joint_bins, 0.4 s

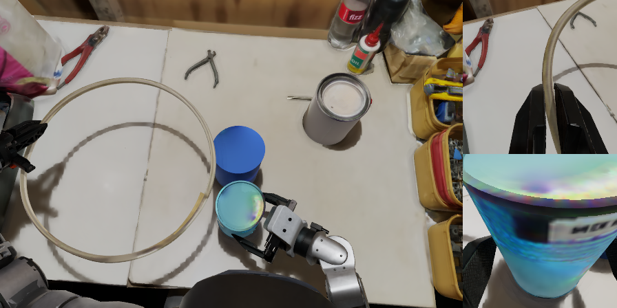R joints 2 -17 17 -30 -3 27 51, 196 14 86, 32 88 -36, 94 -35 -2, 82. L joints -14 67 39 30 -12 30 -76, 283 398 186, 79 -29 -53, -34 -94 1, 7. Camera 98 29 732, 32 5 -95, 16 -99 0

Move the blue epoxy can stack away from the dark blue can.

128 128 128 128 128 127 128 131 128 128 128 128 128 128 128 0
